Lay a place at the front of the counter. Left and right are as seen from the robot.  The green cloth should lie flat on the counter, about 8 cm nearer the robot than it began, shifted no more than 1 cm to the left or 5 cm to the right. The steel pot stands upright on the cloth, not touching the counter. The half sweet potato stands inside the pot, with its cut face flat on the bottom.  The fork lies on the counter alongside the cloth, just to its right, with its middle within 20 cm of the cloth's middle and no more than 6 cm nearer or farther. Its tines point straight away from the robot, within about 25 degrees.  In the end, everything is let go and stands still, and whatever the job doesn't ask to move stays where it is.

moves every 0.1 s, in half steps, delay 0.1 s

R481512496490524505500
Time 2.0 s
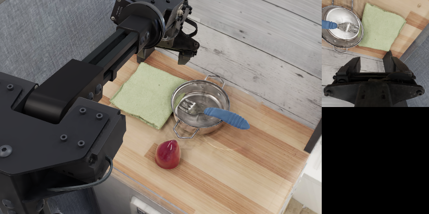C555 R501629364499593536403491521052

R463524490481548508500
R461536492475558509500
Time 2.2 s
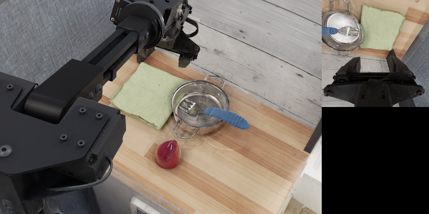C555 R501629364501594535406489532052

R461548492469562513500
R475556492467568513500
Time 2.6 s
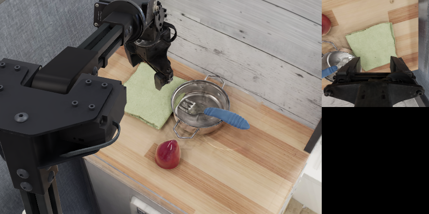C555 R495639362502599512441491580052

R488556497482532506500
R492532499490514503500
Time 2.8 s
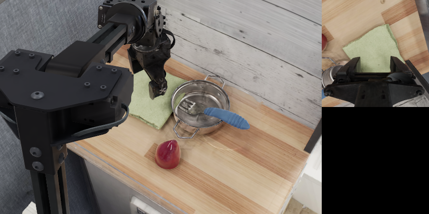C555 R494644362500600506453494588052

R494510501
R496498502
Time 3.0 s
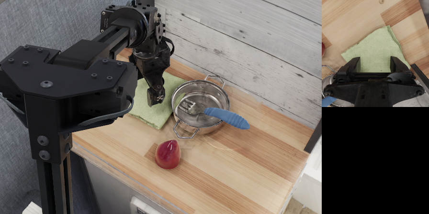C555 R494648362499600502459498591052

R496496500
R496498498
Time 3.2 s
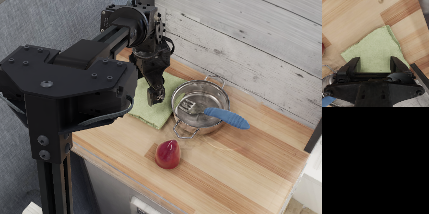C555 R494648362499600502459498591052

R496498500
hold
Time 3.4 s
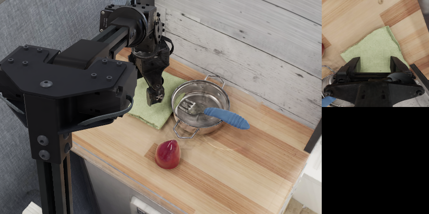C555 R494648362499600502459498591052

hold
hold
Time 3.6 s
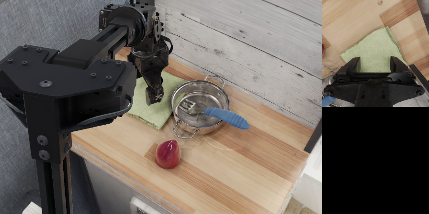C555 R493648362499600502459498591052

hold
R500516502
R500534504
R500538502
R500536498
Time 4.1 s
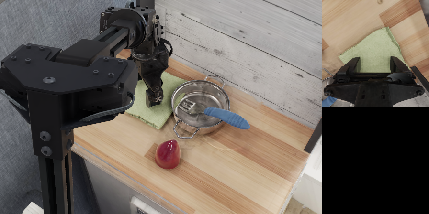C555 R493651362498600501459498591052

R500526496
R500520498
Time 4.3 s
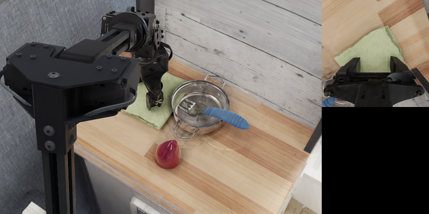C555 R493653363499600502459498591052

R495516488
R490516479
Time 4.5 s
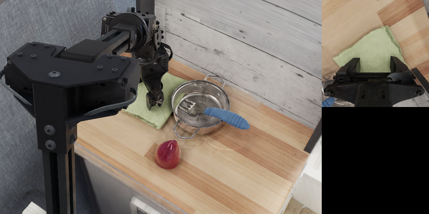C555 R493653363499600503459497591052

R482516466
R475514452
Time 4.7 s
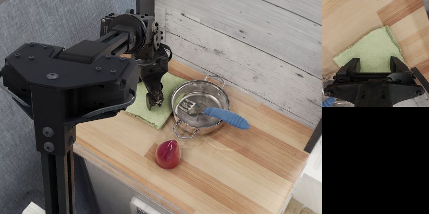C555 R493653363500600505459495591052

R468514445492498501500
R466516441492498501500
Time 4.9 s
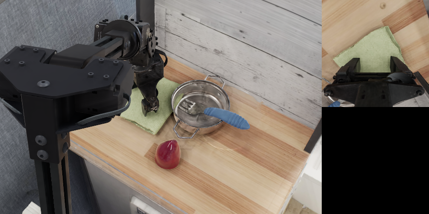C555 R491653359500600505460496591052

R466516441494498501500
R468516441494498501500
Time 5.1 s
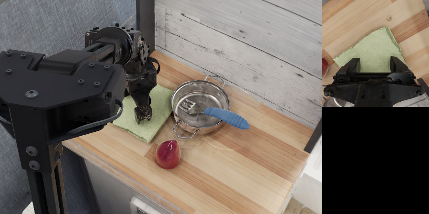C555 R488653355500600505460496591052

R468516443492498503500
R470516445492498503500
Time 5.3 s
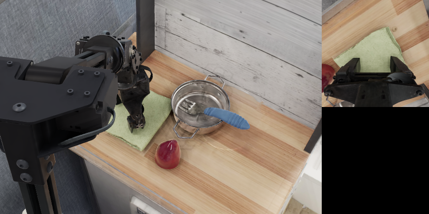C555 R486653353500600505459495591052

R477512454494500501500
R482508462492500501500
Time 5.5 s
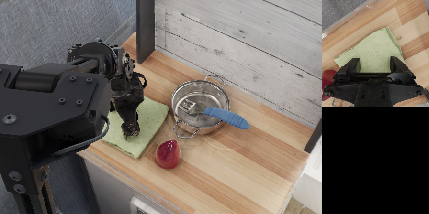C555 R484653349500600505459495591052

R487502473492498501500
R494496480494500501500
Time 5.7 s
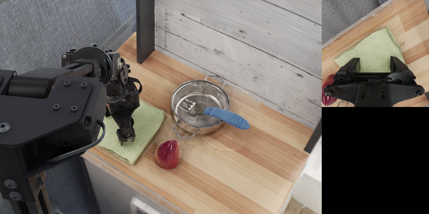C555 R482653346500600504459496591052

R497488486
R497482488
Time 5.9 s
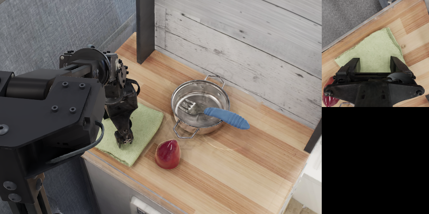C555 R481653345500600502459498591052

R497486494
R500496496
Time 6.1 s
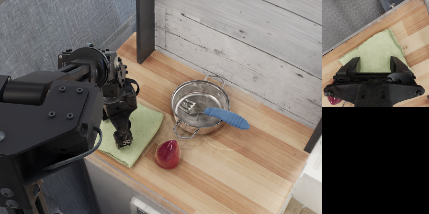C555 R481652344499600501459499591052

hold
hold
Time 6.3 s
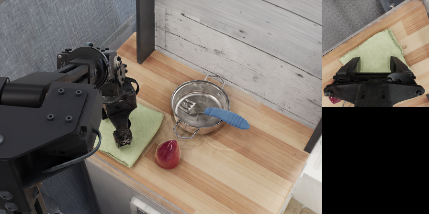C555 R481651344499600501459499591052

hold
R514484501500472502477
R529470505500444500477
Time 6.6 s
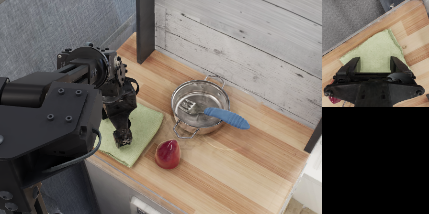C555 R481651344499600500454499589047

R539466510502432500487
R546470516502428502500
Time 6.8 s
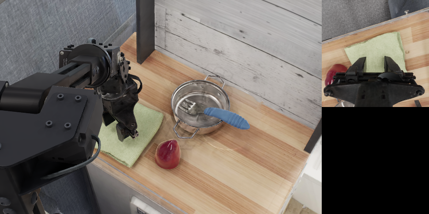C555 R483648343500600499433501574030

R546478516502428502500
R544484516502426500500
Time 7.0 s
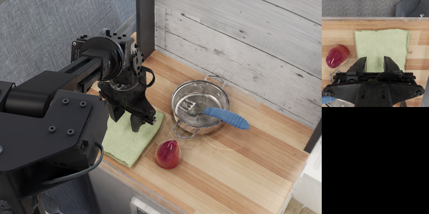C555 R488645345500600499414500551029

R544490514500426500500
R546492514500426502500
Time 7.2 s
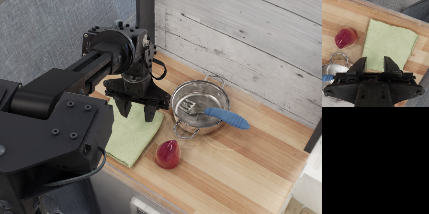C555 R492643346501600501403501523029

R550500515500426502500
R554504517500426502500
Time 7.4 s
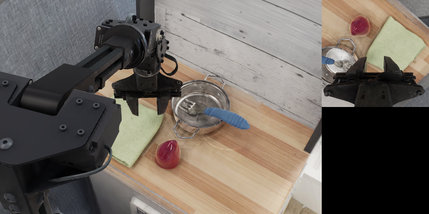C555 R496642348501600501400501493029

R554512515500448502500
R554520515500470500500
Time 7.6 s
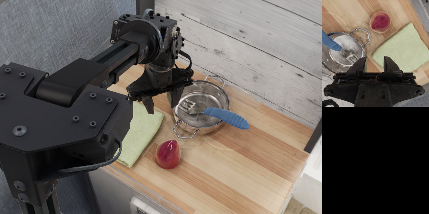C555 R501642349501600501406502467029

R533516509498486500500
R514508503
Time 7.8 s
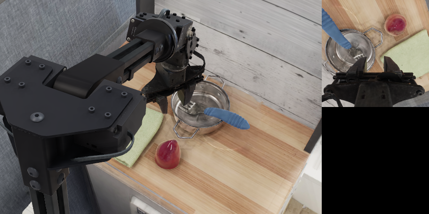C555 R505644350501600501409502458029

R506504499
R504502500
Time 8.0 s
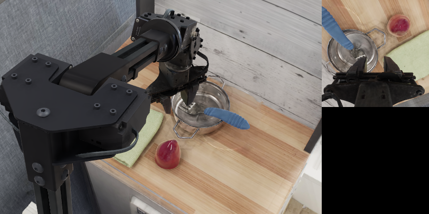C555 R506644351501600501409501458029

R504502500
R504502500
R504502500
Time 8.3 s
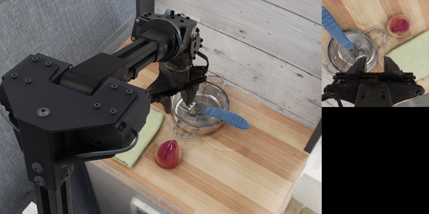C555 R506644351501600501409501458029

hold
hold
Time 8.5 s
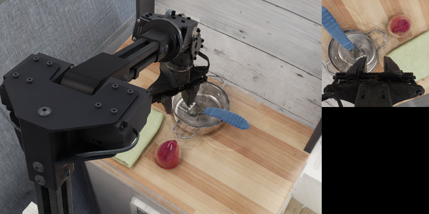C555 R507644351501600501409501458029

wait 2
R492522499
R483544496
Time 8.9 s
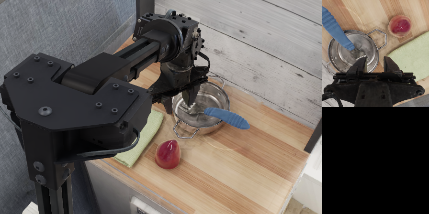C555 R507645351501600500409501458029

R483548496
R487544493
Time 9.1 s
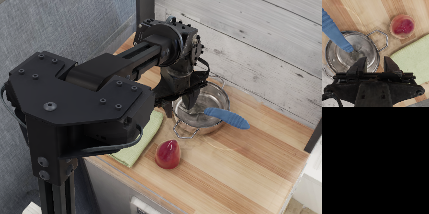C555 R507649350502600501409502458029

R492526497
R491512495
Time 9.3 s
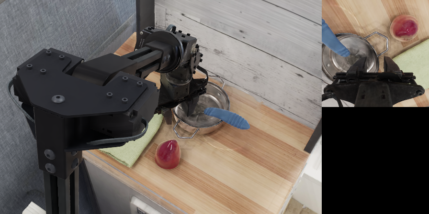C555 R507652350501600500409501458029

R492504499
R492504499
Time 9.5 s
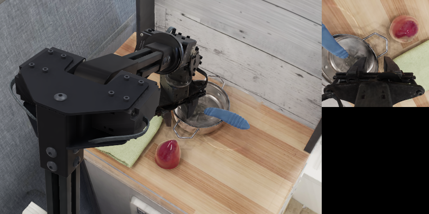C555 R506653350501600500409501458029

R492504499
R492504499
R496504498
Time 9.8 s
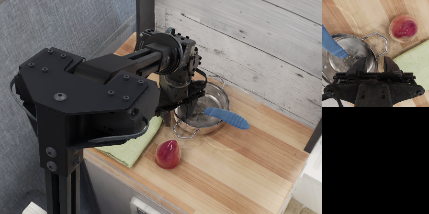C555 R506653350501600500409501458029

hold
hold
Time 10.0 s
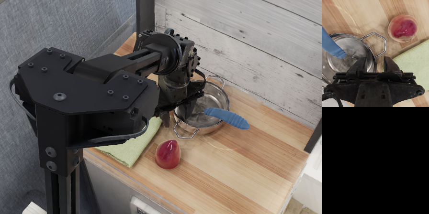C555 R506653350501600500409501458029

hold
R498500500502502500492
R500500498500502500492
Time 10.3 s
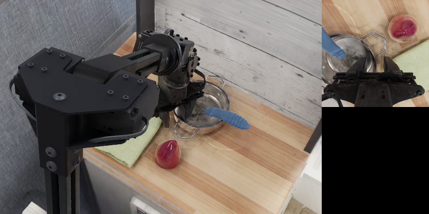C555 R506653350501600500409501457029

R500498500500500500485
R500498502500500500486
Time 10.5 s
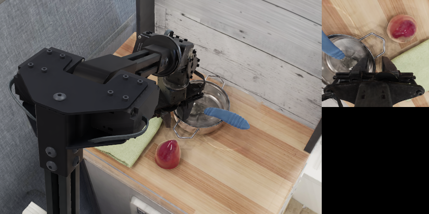C555 R505653349501600500409501458020

R500498500500500500489
R500498502502500500493
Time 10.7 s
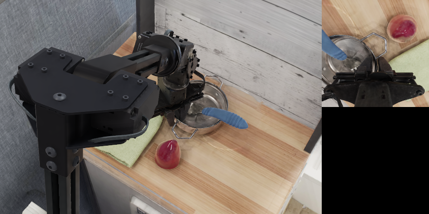C555 R505653349501600500409501458008

R500500500500500500494
R500502500500500500495
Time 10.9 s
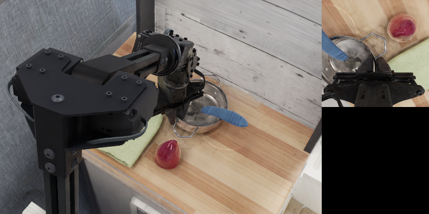C555 R506653350501600501409501458007

R500502500500500500495
R500502500498500500495
